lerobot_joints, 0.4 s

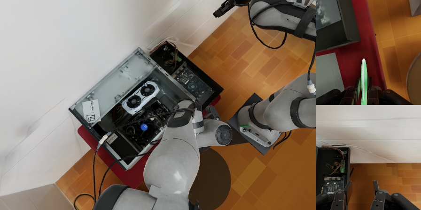R joints -4 -37 -12 -150 -2 134 -13, 433 -455 333, 38 0 -93, 0 -100 0, 42. L joints -28 21 -36 -139 70 152 -22, 211 -103 17, 30 -7 -95, -92 23 -31, 17. Camera 211 123 997, 18 -18 -97, -71 -70 0
{"right_j1.pos": -3.5, "right_j2.pos": -37.0, "right_j3.pos": -11.7, "right_j4.pos": -149.9, "right_j5.pos": -2.1, "right_j6.pos": 134.1, "right_j7.pos": -13.4, "right_grip.pos": 47, "left_j1.pos": -28.4, "left_j2.pos": 21.5, "left_j3.pos": -36.1, "left_j4.pos": -139.0, "left_j5.pos": 69.5, "left_j6.pos": 151.8, "left_j7.pos": -22.1, "left_grip.pos": 19}

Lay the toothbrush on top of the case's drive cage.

{"right_j1.pos": -3.5, "right_j2.pos": -37.0, "right_j3.pos": -11.7, "right_j4.pos": -149.9, "right_j5.pos": -2.1, "right_j6.pos": 134.1, "right_j7.pos": -13.4, "right_grip.pos": 47, "left_j1.pos": -28.5, "left_j2.pos": 21.5, "left_j3.pos": -35.8, "left_j4.pos": -138.9, "left_j5.pos": 69.8, "left_j6.pos": 152.0, "left_j7.pos": -22.2, "left_grip.pos": 0}
